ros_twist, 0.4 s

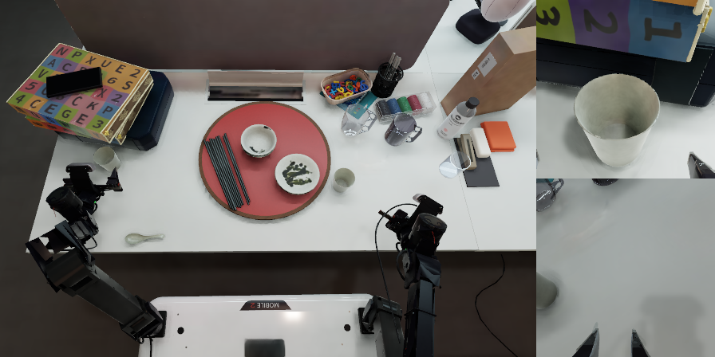R 263 -384 152, 71 -20 -67, -46 -85 -24, 18. L 441 504 77, 94 0 -35, 0 -100 2, 88. Camera 3 1 1024, 39 -2 -92, -2 -100 1

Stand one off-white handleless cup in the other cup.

right_twist: {linear: {x: 0.000, y: 0.000, z: 0.000}, angular: {x: 0.00, y: 0.00, z: 0.00}}
right_gripper: {position: 0.018}
left_twist: {linear: {x: 0.053, y: 0.001, z: -0.017}, angular: {x: 0.00, y: 0.00, z: 0.00}}
left_gripper: {position: 0.088}
